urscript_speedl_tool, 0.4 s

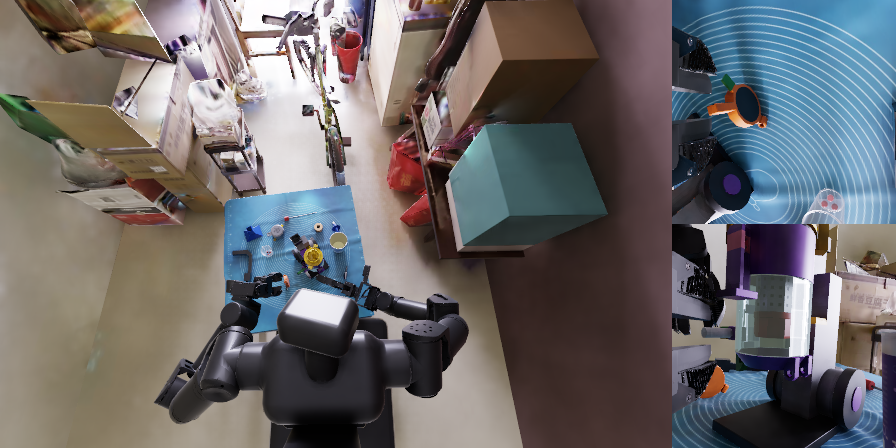R -82 1231 210, -93 2 37, 5 100 6, 22. L -253 1227 186, 29 93 24, 1 -25 97, 22. Camera 1341, -1 94 35, 100 1 0

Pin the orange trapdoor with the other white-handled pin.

speedl(in_tool([0.000, 0.000, 0.000, 0.00, 0.00, 0.00]), a=5) # right
rq_move(180) # right
speedl(in_tool([-0.001, 0.002, 0.007, 0.03, 0.22, -0.66]), a=5) # left
rq_move(183) # left
